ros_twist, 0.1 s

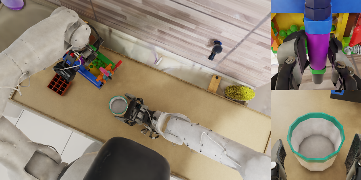R 297 114 75, 0 96 -27, 100 0 0, 93. L 407 300 170, -1 1 -100, 25 97 0, 29. Camera 189 1 1060, 19 8 -98, 40 -91 0

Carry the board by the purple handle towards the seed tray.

right_twist: {linear: {x: -0.011, y: -0.112, z: 0.032}, angular: {x: 0.02, y: 0.01, z: 0.04}}
right_gripper: {position: 0.094}
left_twist: {linear: {x: 0.000, y: 0.000, z: 0.000}, angular: {x: 0.00, y: 0.00, z: 0.00}}
left_gripper: {position: 0.000}
